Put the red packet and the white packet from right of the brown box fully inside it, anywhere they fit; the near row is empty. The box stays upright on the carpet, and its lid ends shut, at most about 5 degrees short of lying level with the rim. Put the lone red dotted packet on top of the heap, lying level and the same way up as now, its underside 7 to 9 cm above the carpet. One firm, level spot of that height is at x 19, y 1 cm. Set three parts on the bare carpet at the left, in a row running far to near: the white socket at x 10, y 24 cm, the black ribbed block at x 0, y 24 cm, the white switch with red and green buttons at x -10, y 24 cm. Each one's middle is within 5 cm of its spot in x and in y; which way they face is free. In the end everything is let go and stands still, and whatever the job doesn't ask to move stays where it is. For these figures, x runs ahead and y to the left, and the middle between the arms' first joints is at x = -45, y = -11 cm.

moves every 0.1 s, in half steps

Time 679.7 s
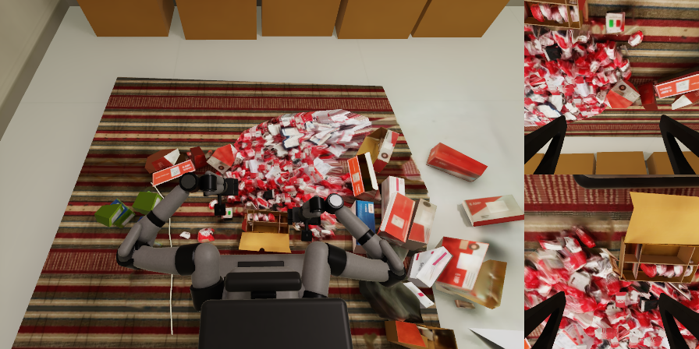C562 R548799349497600499400497502090e608743289 L464767374498595532400499497089e402730300

R511528501502488500494
R521558503502476500493
R536596503502462500484e479546505
R538618503502450501489e466570504
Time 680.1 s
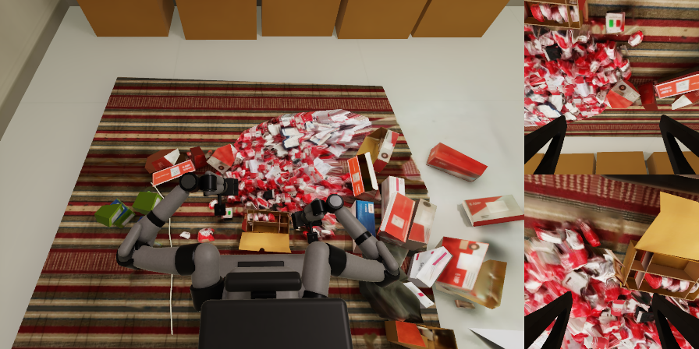C562 R554813350499600502402499480074e605750289 L464767374498595532400499497089e402730300

R545622507504448501483
R539622509505448503489
R526626496500454506486
R535630499503448503492
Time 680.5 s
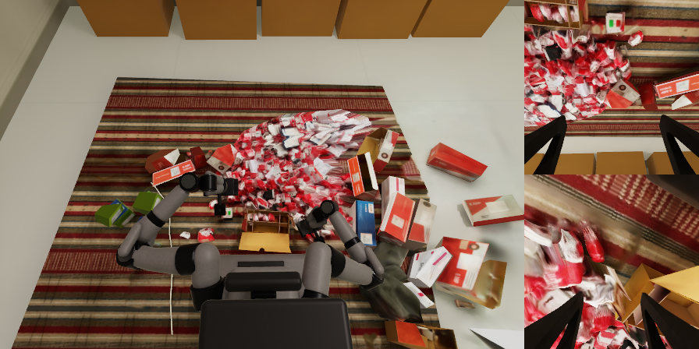C562 R558834350497600502409498458053e598761290 L464767374498595532400499497089e402730300

R547616513506454500500e517404558
R549602515508456498500e505412563
R543560508506464499500e502438543
R532512513503484497500e501468520
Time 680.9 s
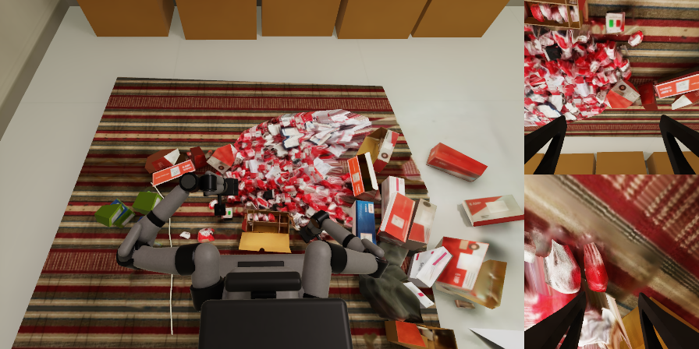C562 R562850350496600503419498442051e599751297 L464767374498595532400499497089e402730300

R513490519
R503496505
hold
R501502498
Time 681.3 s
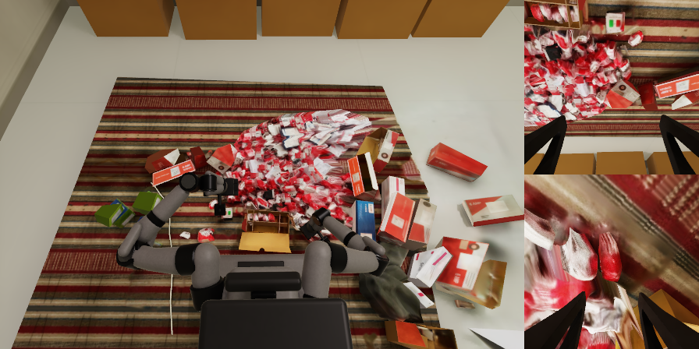C562 R564848353497600505419501441051e600749298 L464767374498595532400499497089e402730300

R501502498
R501502498
R501502496
R501502496
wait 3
R502516500500496500500
R503532497500494500500
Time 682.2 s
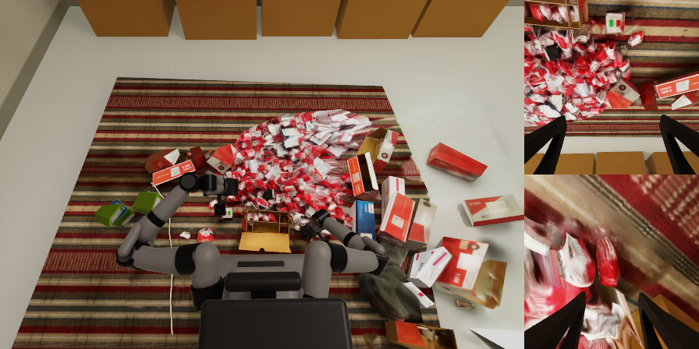C562 R564851351497600504420499440051e599749299 L464767374498595532400499497089e402730300

R506546499500492500500
R502550508502492501500
R503540520506496499500
R495530520
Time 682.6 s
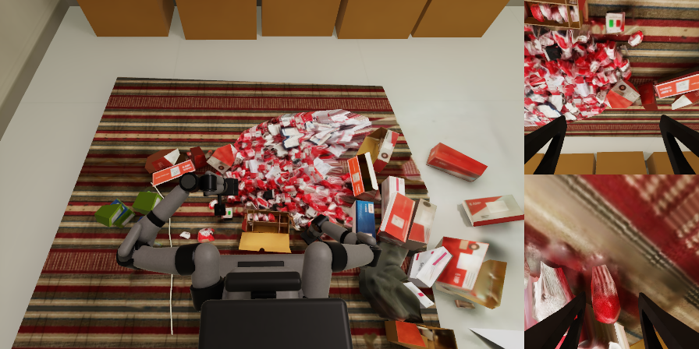C562 R565862350497600503422499438051e594748305 L464767374498595532400499497089e402730300

R492524510
R497522505e479498522
R500510506500498500460e486494518
R500496515502500501460
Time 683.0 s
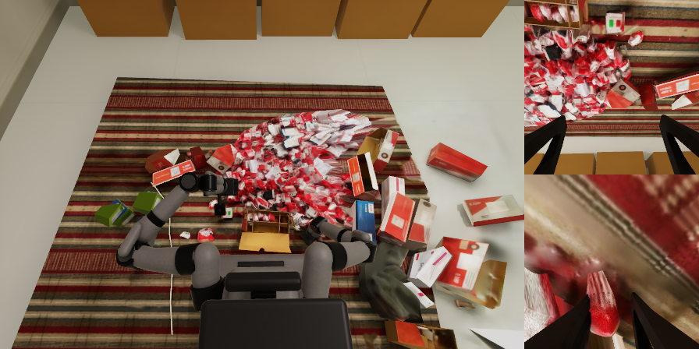C562 R565865350497600504422500437029e592748308 L464767374498595532400499497089e402730300

R500500500500500500465
R500500500500500500481
R498500500500500500481
R498500500500500500481
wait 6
R500476500
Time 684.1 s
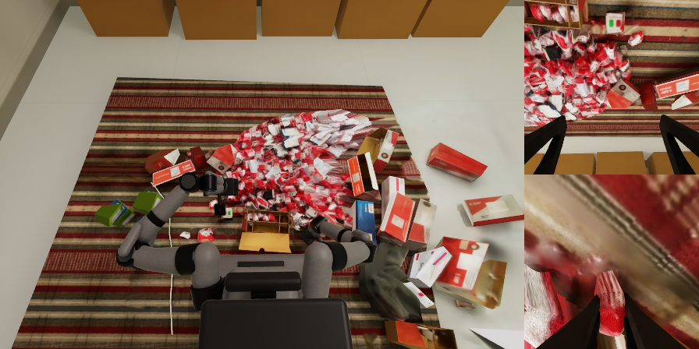C562 R564865350496600504422499437021e592747308 L464767374498595532400499497089e402730300

R500454500
R496414501500514498490
R498380515503530497490e535410491
R479386522503552497490e531424490
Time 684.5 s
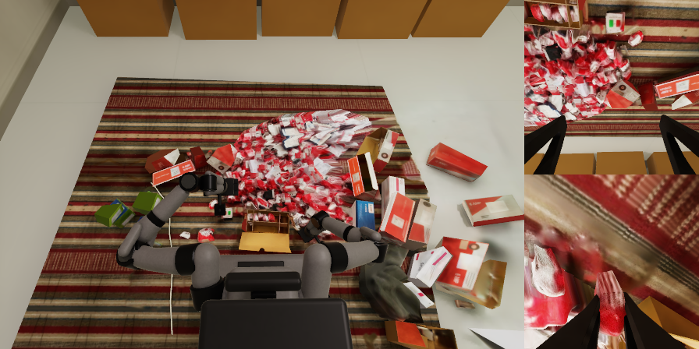C562 R560848349496600504413498450021e597738306 L464767374498595532400499497089e402730300

R471412524503568495490
R458450515501572498490
R451478504500574500490
R455492509500576498490
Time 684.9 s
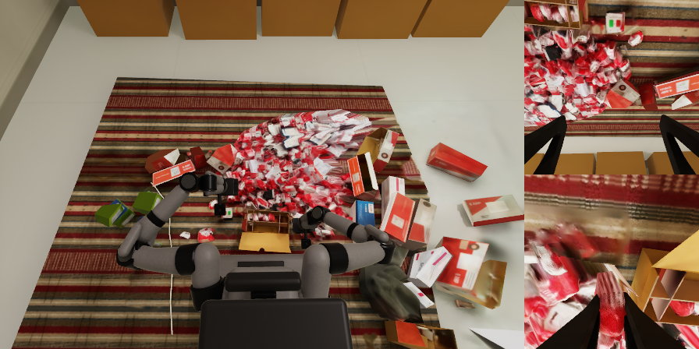C562 R551838353500600506400499501021e600733304 L464767374498595532400499497089e402730300

R451496508498574499490
R447498509498574500490
R440500509500574502490
R438500507500574502490
